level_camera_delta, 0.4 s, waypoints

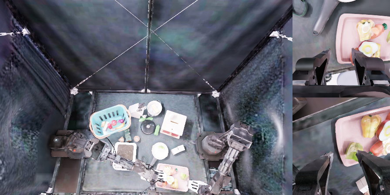R 322 1164 -36, -25 97 3, -93 -24 27, 40. L 101 1159 19, 21 98 0, 98 -21 -8, 41. Camera 1245, 3 90 44, 100 -3 0

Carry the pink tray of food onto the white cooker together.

R500498490503497501500 L511486490499503496499
